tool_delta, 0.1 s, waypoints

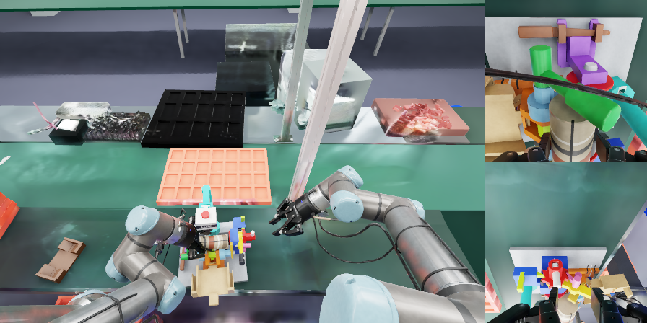R 110 812 441, -69 70 -16, 17 -6 -98, 41. L -124 856 410, 47 86 21, -10 -19 98, 55. Camera 974, 0 73 68, 100 0 0

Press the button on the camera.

R497507507503497493499 L502499481500499500499
